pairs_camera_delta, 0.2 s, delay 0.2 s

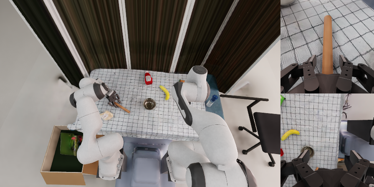R 292 49 1048, 0 51 86, -5 86 -51, 85. L -225 109 1566, 55 69 47, -56 72 -41, 49. Camera 1440, -1 -50 -87

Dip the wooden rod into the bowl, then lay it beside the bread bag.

L: position x=-15 y=-43 z=-57 rotation rx=+0.1 ry=+0.0 rz=-0.2 grip=+36
